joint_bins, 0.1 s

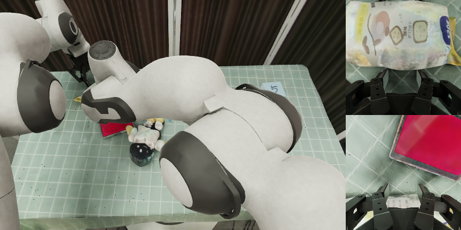R joints 30 54 12 -81 -14 145 137, 583 249 21, 13 14 -98, -71 71 1, 50. L joints 9 57 4 -69 -14 111 107, 683 356 23, -21 -20 -96, -71 70 1, 50. Camera 133 -2 756, 48 3 -88, 6 -100 0

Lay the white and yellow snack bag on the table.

128 130 128 132 128 126 128 150 127 126 128 124 128 130 128 150
